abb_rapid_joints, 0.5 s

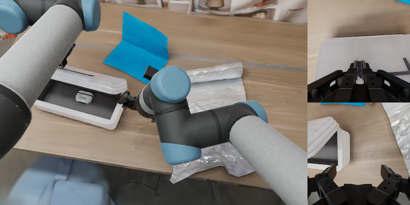R joints -158 -83 121 -147 -79 35, 420 123 148, 22 31 -93, -14 -93 -34, 85. L joints -178 -74 92 -99 -91 13, 547 396 186, -16 -3 -99, -19 -98 6, 8. Camera 45 25 873, 50 7 -86, 15 -99 0
T_ROB_R: MoveAbsJ [-157.5,-83.5,121.5,-147.3,-78.6,35.1], vmax, fine, tool0;
T_ROB_R: g_MoveTo 84.8;
T_ROB_L: MoveAbsJ [-178.2,-73.5,92.0,-99.4,-91.1,12.8], vmax, fine, tool0;
T_ROB_L: g_MoveTo 7.7;

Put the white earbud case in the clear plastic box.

T_ROB_R: g_MoveTo 85.0;
T_ROB_L: MoveAbsJ [-176.0,-83.2,109.4,-122.0,-94.2,15.1], vmax, fine, tool0;
T_ROB_L: g_MoveTo 0.2;
